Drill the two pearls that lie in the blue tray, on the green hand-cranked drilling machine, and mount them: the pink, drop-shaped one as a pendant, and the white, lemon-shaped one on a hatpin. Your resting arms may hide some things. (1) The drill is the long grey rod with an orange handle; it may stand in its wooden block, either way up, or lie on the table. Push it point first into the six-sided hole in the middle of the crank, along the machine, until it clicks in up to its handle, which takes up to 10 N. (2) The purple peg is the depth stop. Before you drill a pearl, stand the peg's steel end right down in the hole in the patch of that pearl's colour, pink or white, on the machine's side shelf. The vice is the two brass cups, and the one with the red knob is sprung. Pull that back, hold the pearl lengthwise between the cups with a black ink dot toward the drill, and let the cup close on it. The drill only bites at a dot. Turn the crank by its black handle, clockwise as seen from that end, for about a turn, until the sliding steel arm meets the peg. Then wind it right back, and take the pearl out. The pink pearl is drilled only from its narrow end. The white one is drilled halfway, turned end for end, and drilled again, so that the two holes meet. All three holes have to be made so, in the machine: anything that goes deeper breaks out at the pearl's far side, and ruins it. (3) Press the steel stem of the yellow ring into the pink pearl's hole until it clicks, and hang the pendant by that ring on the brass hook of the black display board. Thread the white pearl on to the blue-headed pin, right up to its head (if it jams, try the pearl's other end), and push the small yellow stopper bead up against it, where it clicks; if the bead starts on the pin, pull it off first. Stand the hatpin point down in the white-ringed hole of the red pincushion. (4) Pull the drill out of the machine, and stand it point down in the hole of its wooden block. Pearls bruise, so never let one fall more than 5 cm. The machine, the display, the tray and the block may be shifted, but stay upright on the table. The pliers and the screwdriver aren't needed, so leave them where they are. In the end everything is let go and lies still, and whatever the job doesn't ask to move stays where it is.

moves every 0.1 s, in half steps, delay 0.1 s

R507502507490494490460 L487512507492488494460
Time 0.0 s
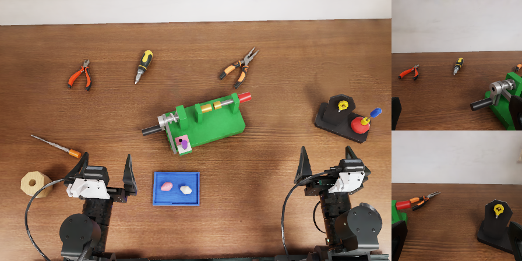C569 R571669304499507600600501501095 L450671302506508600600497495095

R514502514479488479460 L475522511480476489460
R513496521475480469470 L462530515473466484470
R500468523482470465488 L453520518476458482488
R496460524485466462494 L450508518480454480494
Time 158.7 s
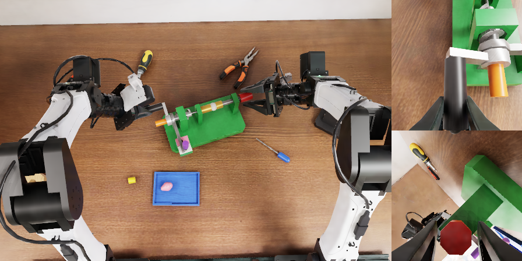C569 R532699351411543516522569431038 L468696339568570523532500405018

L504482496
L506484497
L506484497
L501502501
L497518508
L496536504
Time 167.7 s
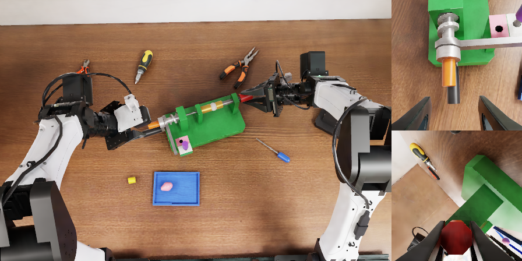C569 R532699351411543516522569431022 L467691326559576525530508405042

L555476533500486525500
L558482538501484527500
L559488540504484527500
L559496543504484527500
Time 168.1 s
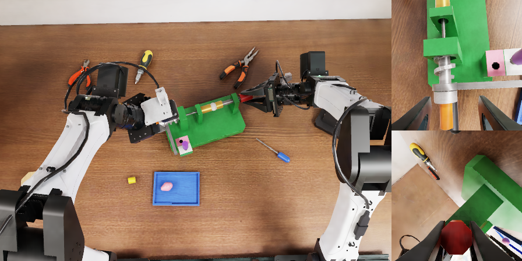C569 R532699351411543516522569431022 L480687328550583525529512405042

L559506543503484528500
L558512544500484528500
L559512543501484530500
L558510541503484528500
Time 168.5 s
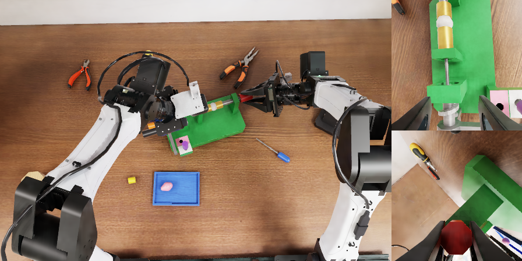C569 R532699351411543516522569431022 L493686332540587528528518406042

L551510537501484527500
L532510533501484521500
L521516533503486520500
L517520531503488517500
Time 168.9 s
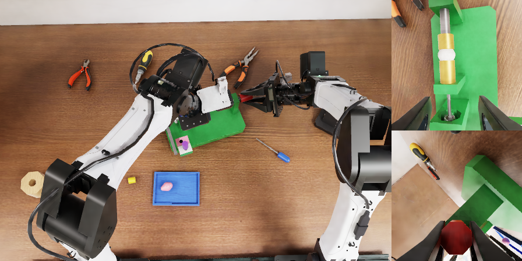C569 R532699351411543516522570431022 L503686335531590530529521407042

L517524528501490516500
L514524523500492514500
L510520521500492514500
L510516521501494513500
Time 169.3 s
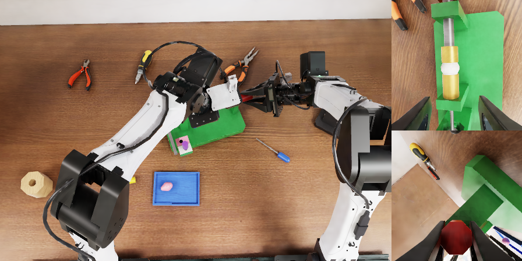C569 R532699351411543516522570431022 L507688338526592531530523407042

L510516521503494511500
L508516520500494511500
L508518520500494511500
L504516518501494510500
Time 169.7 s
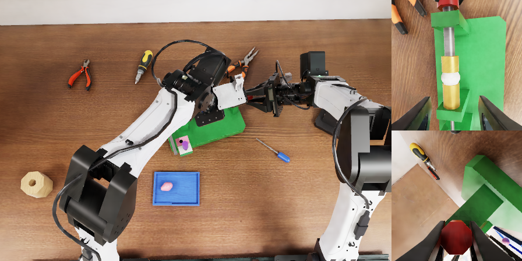C569 R532699351411543516522570432022 L510689339523592531530524408042

L500516514500496508500
L497512511501496507500
L496512513501496507500
L496512513501496507500
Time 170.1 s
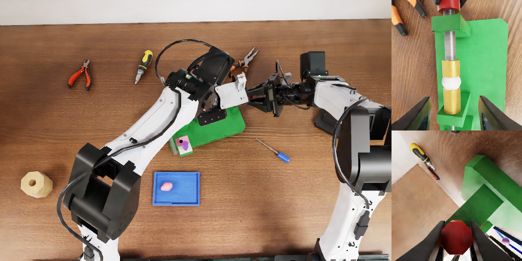C569 R532699351411543516522570432022 L510690339522592532530524408042

L497512511501496507500
L499510510500496506500
L497506506
L497502503
